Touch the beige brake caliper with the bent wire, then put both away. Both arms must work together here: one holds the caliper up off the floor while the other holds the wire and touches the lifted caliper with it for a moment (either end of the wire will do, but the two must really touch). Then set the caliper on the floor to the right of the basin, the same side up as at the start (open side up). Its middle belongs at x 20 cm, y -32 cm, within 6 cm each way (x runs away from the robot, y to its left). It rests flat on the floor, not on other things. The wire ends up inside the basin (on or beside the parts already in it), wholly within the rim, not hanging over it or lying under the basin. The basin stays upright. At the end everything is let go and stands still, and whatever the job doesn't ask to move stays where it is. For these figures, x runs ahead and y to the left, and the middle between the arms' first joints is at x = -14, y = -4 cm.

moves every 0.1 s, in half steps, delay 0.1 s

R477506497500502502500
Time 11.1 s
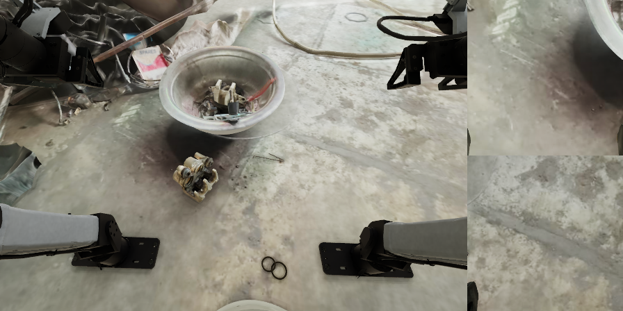C555 R589565340501590543600500497098 L418562341504590544600497497098

R455512494501506504500
R416522489499512506500
R393522486501518510500
R383524486504526512500
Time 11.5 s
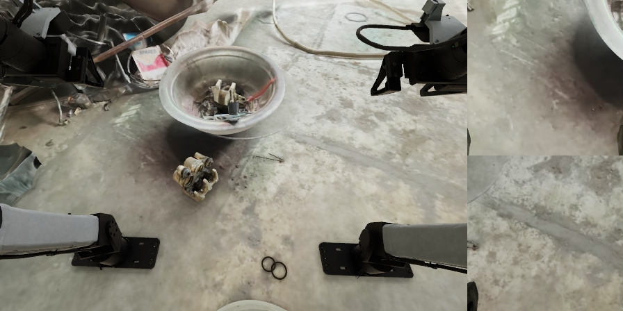C555 R575569338497592540600503500098 L418562341504590544600497497098

R386526489504534512500
R386528493506540513500
R384528496506544513500
R385530498506546515500
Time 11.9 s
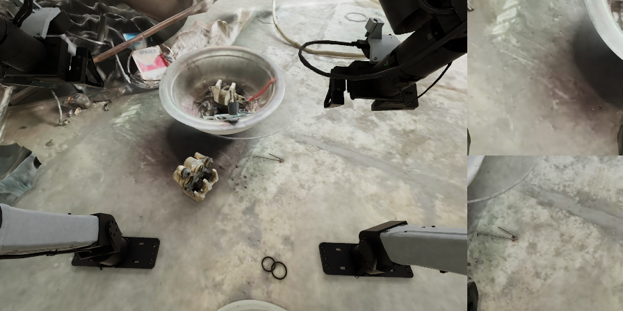C555 R553574334495592538600507495098 L418562341504590544600497497098

R381532500504546516500
R379536502504546514500
R377536501504544512500
R375532501506542511500
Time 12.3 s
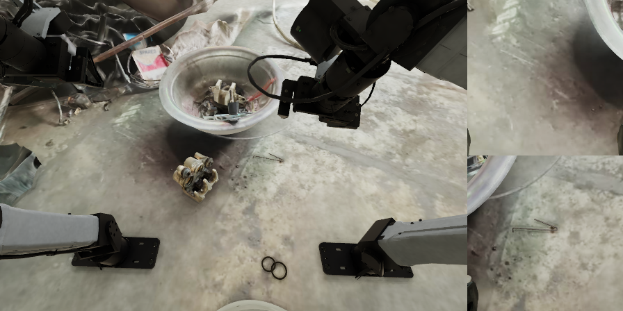C555 R534581331496593537598510483098 L418562341504590544600497497098

R371522504510542513500
R371518502510540513500
R369520502510538513500
R371524500508536511500
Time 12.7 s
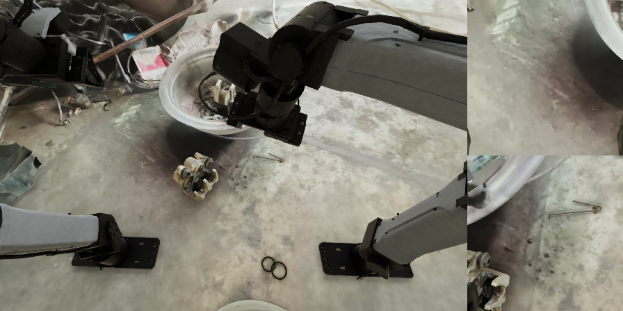C555 R511587328498593536595513471098 L418562341504590544600497497098

R372526497505534509500
R376528493505532509500
R384530490503532506500
R404532489502528502500
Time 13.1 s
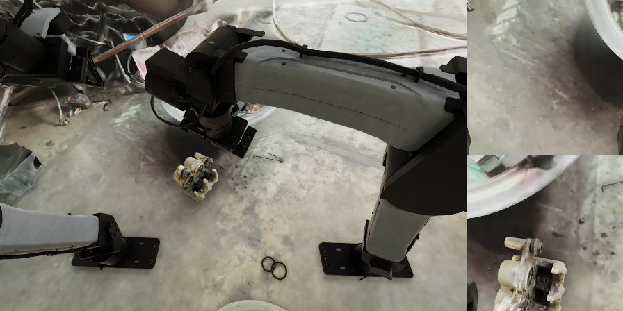C555 R487593327496593537589520460098 L418562341504590544600497497098

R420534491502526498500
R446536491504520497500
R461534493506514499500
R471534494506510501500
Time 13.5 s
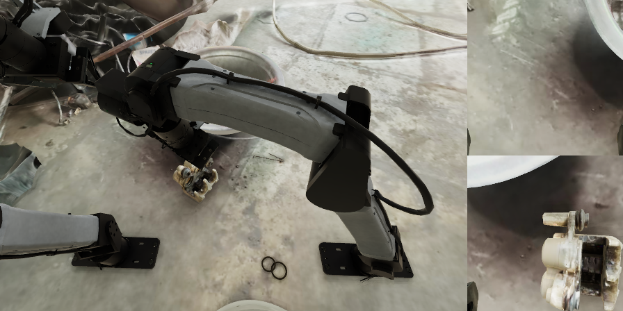C555 R470598325494593537584525451098 L418562341504590544600497497098

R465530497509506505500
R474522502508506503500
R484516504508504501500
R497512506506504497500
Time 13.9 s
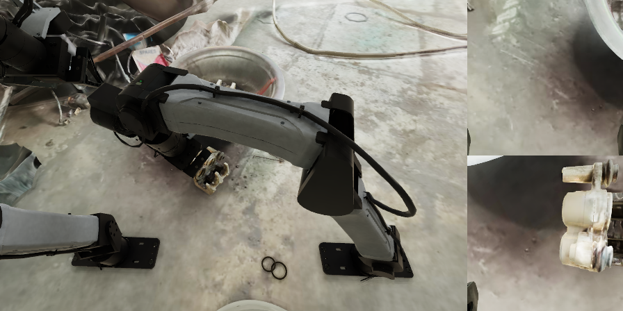C555 R466602324492592538582527450098 L418562341504590544600497497098

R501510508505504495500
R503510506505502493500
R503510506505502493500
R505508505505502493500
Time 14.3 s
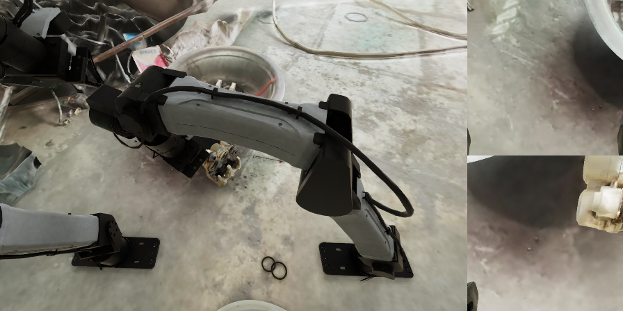C555 R465602324492592538582528450098 L418562341504590544600497497098

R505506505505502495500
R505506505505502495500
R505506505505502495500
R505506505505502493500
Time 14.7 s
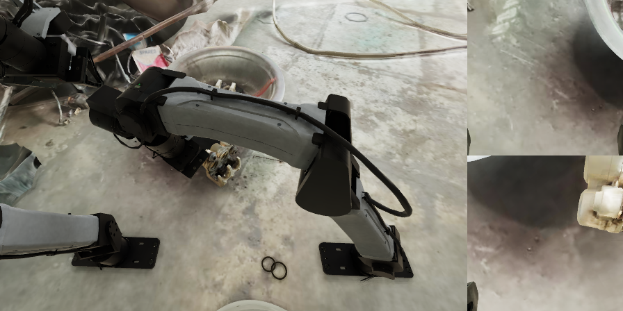C555 R465602324492592538582528450098 L418562341504590544600497497098

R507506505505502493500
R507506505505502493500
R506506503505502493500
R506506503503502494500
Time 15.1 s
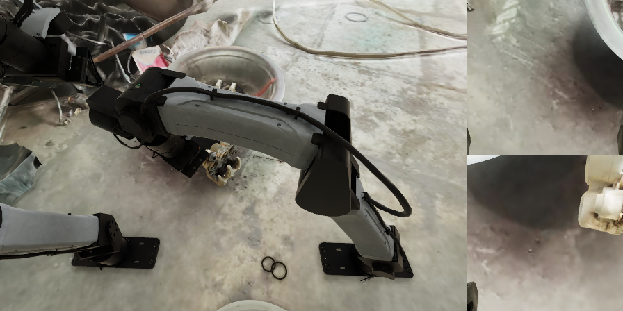C555 R465602324492592539582529450098 L418562341504590544600497497098

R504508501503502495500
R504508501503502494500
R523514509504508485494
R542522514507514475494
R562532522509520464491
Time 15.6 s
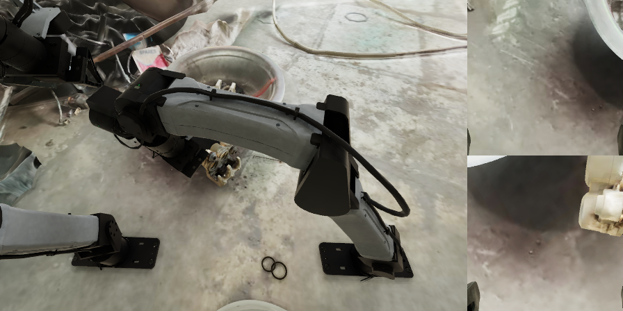C555 R465603325493591540581528449095 L418562341504590544600497497098

R576538528510526458494
R573538528507520461494
R566536527503516465500
R554534529500510470500
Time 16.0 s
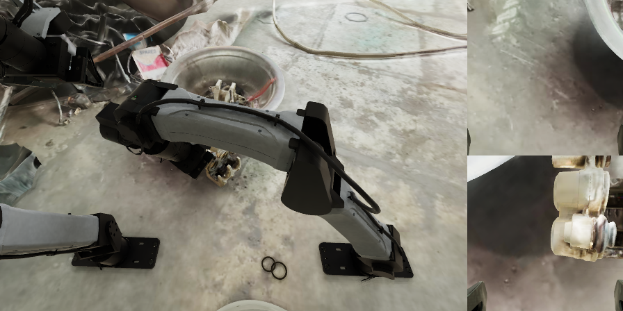C555 R473609327512590542580516442085 L418562341504590544600497497098

R546538528496506470500
R540544525494502471500
R537544521494500473500
R532528514495498478500
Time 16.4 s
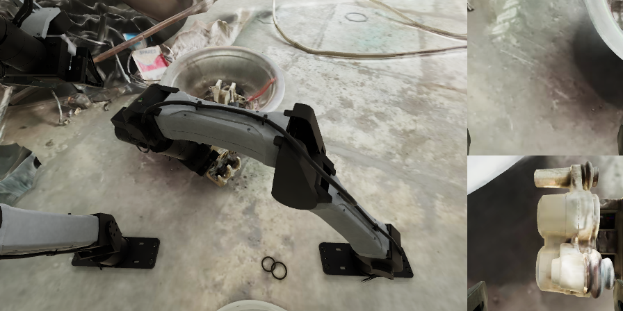C555 R477615331520590539579509439085 L418562341504590544600497497098

R525512507498498482500
R523508503498498484500
R520506501498498486500
R520506501498498486500
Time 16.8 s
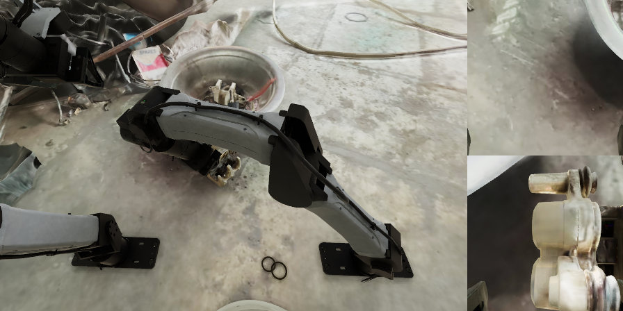C555 R478617332523590538579506439085 L418562341504590544600497497098

R518504502500498488500
R518504502500498488500
R518504502500498488500
R518504502500498488500
R518504502500498488500
R518504502498498488500
R516504500498498488500
R512506500499498492500
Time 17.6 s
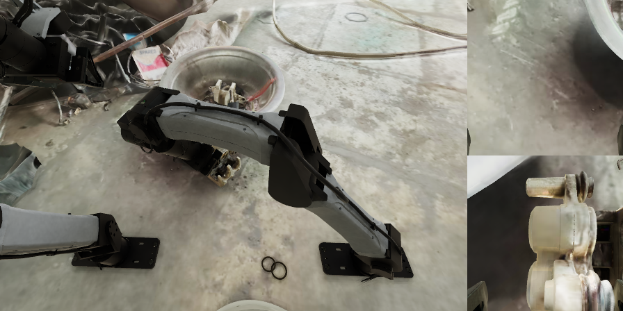C555 R479616332525589538579504439085 L418562341504590544600497497098

R508504501
R504502501
hold
hold
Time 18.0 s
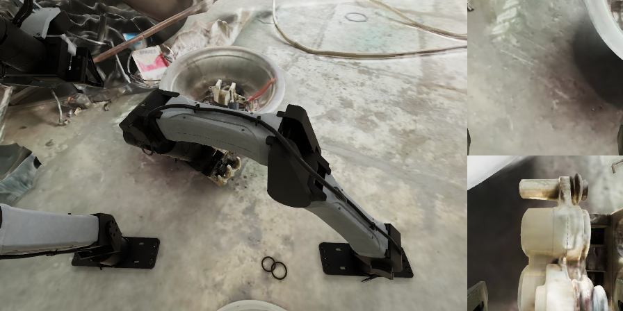C555 R480617332527588538580501440085 L418562341504590544600497497098

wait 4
R503500504500502500472
R503502506500502500472
R507510509500502498485
R510518513
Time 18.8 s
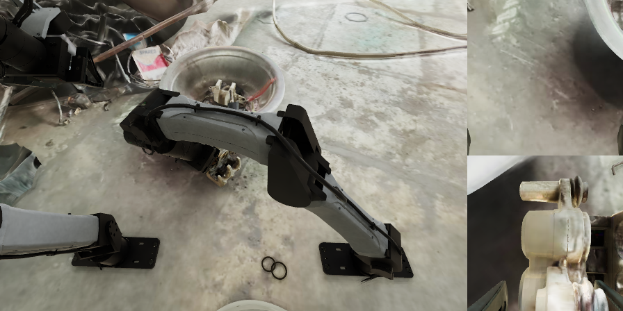C555 R480617332528588538580501440058 L418562341504590544600497497098

R514528516497504496500
R513530520
R509528523498504502500
R509530521498504502500
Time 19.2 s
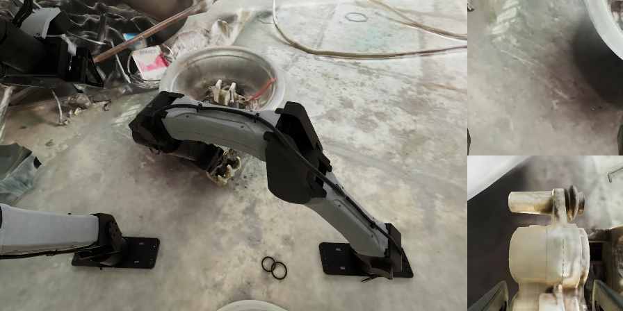C555 R484622335532588536578497438058 L418562341504590544600497497098

R502516516
R497510510
R493504505
R490496501
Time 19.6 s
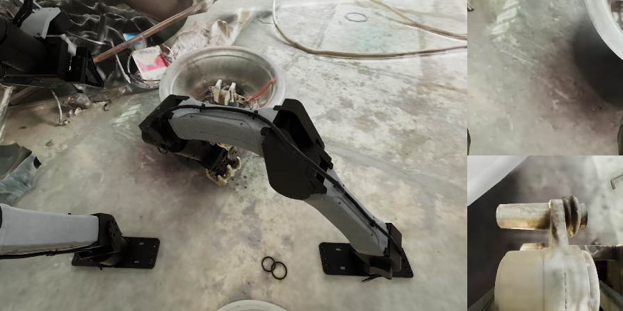C555 R486625337534588535577495437058 L418562341504590544600497497098

R490494501501500506460
R492494501501500504460
R498498498498500502460
R499498496498502502460
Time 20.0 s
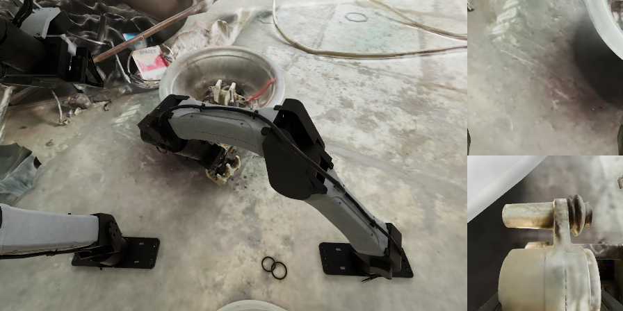C555 R485625338532588536578498437047 L418562341504590544600497497098

R499498496498502502460
R500480488498498502490
R500462482498496502490
R505442465498490502490
R514422452498486502490
R528404427498480502490
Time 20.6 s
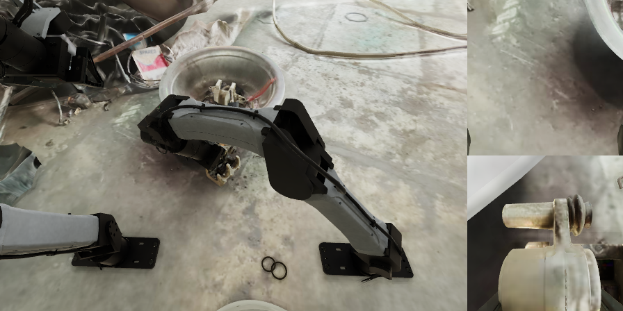C555 R485625337532587536578497438047 L418562341504590544600497497098

R537384414499474504490
R548378427503476510490
R555384448508478515490
R571412474510482517490 L524508497500510500500
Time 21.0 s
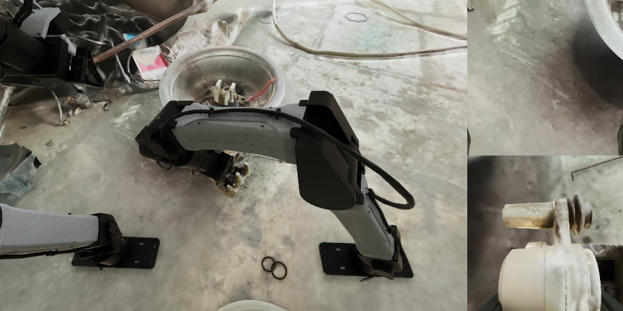C555 R492617324531588537585492448047 L418562341504590544600497497098

R580434491512482514490 L548516493500518500500
R590448508514482516490 L587526488498534502500
R596448521517480518490 L613530485500544502500
R606446534519478520490 L627534485503548504500
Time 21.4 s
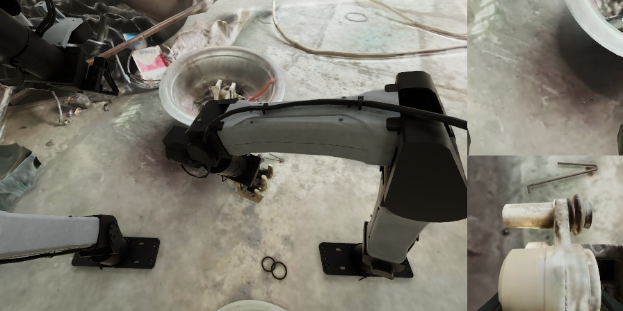C555 R508613319526589538589494454047 L428566339510591540599497483098

R611444541521476521490 L627538485502548502500
R614446549523478517490 L626540489504546501500
R613450555522478513490 L624542491504546501500
R607456562521482507490 L626542493504546501500
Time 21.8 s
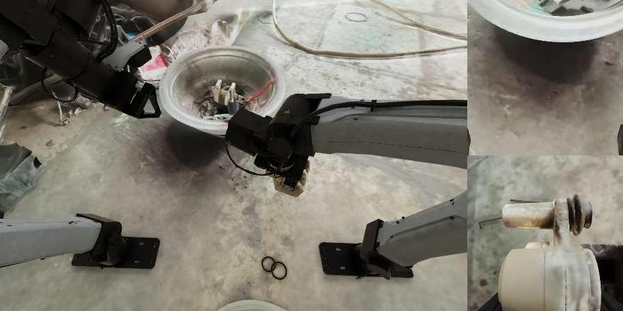C555 R534609324519589542592499460047 L454576334522592532586497449098

R606460566521484505490 L629544496504546501500
R598462569519484503490 L631550500504546499500
R593462572519482503490 L631556500502546500500
R575460573519482505490 L633554498502548500500
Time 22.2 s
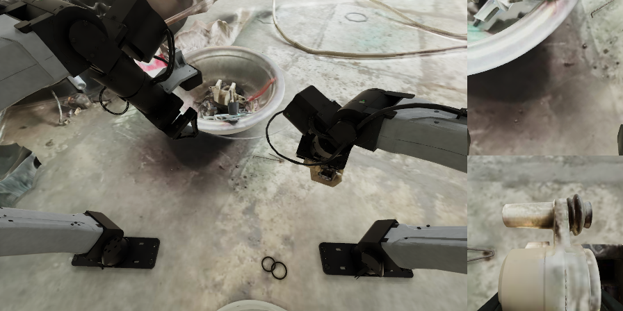C555 R555609329521588542591497459047 L473583330528593525571497429098

R558460573521480505490 L637554497504550499500
R532458568523480507490 L638556493504552499500
R517456564527480508490 L640556491502554498500
R495452555529482508490 L638550493501554496495
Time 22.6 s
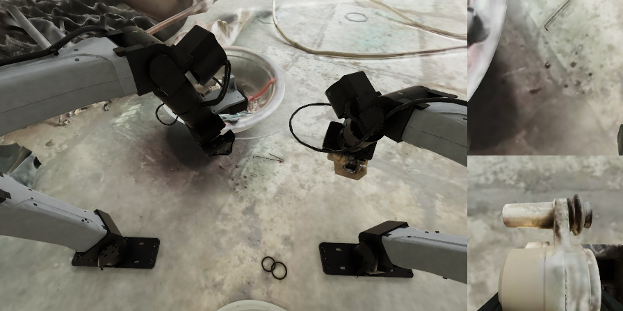C555 R569610334522589539592494460047 L493594327531594515549498413098

R485450551530486510490 L639542495503554492495
R478448545530490510490 L615526496503546490500
R480448545532494510490 L590516496503536492500
R480448545532496510490 L556500498503524492500
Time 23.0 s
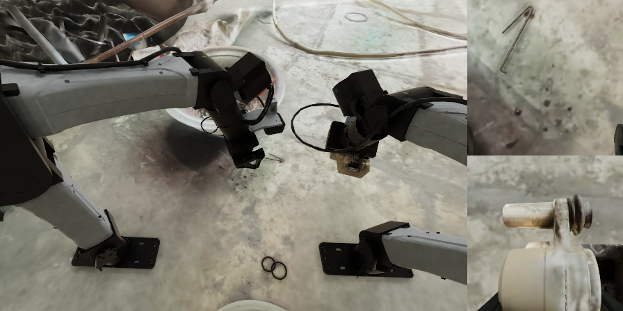C555 R570610335520590539594494466047 L511604325532594506527497404094

R482448545532496510490 L532492500501514494500
R484448545532498512490 L518490500501508494500
R484448545532498512490 L514490500499506496500
R482448545532498512490 L514492498499504496500
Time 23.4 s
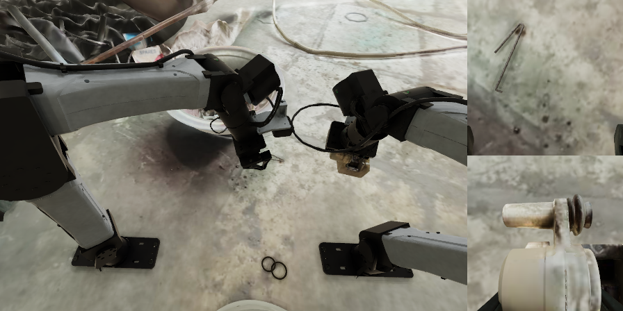C555 R570610335520590539594494466047 L515605325534594505521498402094

R482448543532498510490 L512492498499504496500
R482448543532498510490 L512494498
R484448543532498510490 L512494498
R486448544532498510490 L512494498
R486448544532498510490 L512494498
R484448545532498510490 L512494498
R482448543532498512490 L510494499
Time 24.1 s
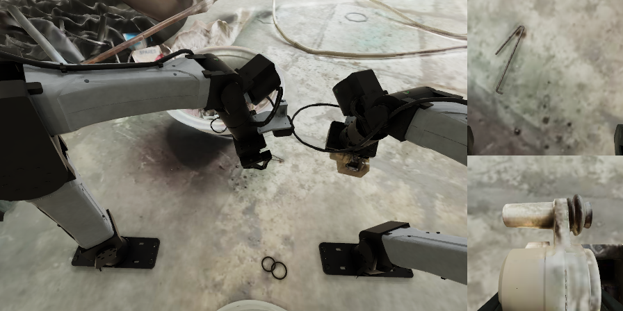C555 R570610335520590539594494467047 L515605325535594506520498402094

R484448543532498512490 L510494499
R484448543532498510490 L510496499
R484448543532498510490 L510496499
R484448545532500510490 L510496499
R484448545532500510490 L510496499
R484448545532500510490 L510496499
R484448545532500510490 L508498497
R486448544532500510490
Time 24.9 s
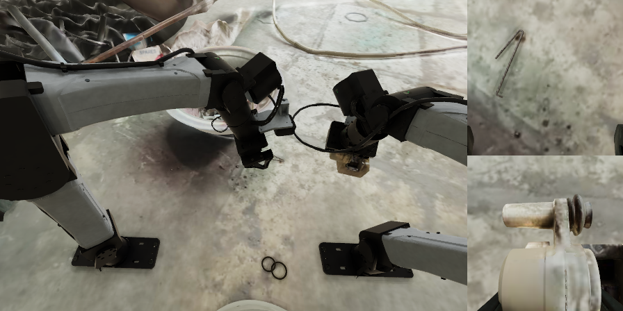C555 R570610335520590539594494467047 L516604325536593505519498402094

R486448544532500510490
R486452542530500510490
R487454540527500508490
R487456538525500509490
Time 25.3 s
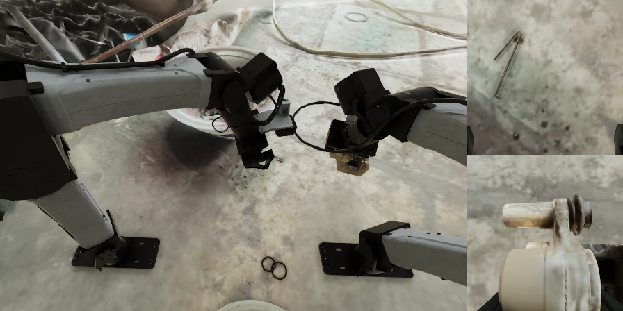C555 R569609336519589541594495467047 L517604325536593505519498402094

R487456538525500509490
R487456538525500509490
R487456538525500509490
R487456538525500509490
R487458536525500509490
R488464532521500507490
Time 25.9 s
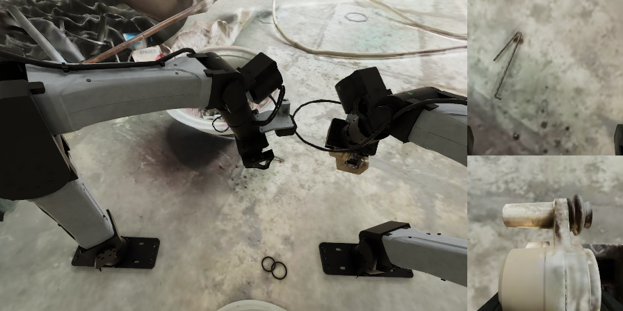C555 R569608337518588544594498467047 L517604325536593505519498402094

R491472525515500506490
R493478521511500505490
R492482517510500503490
R492482517510500503490
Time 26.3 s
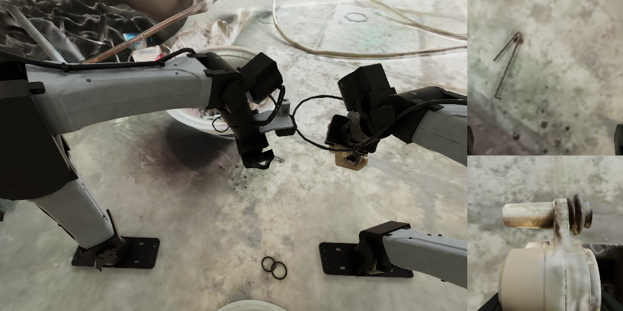C555 R569606339517586548594500467047 L517604325536593505519498402094

R494482517510500503490
R494482517510500503490
R494482517508500503490
R494482517508500503490
R494482517508500503490
R494482517508500503490
R494482517508500503490 L512522502500500498500
R494486515508500503490 L525544505501500494500
R496490513506500503490 L541574506501500490500
R499496506 L547600508500498488500
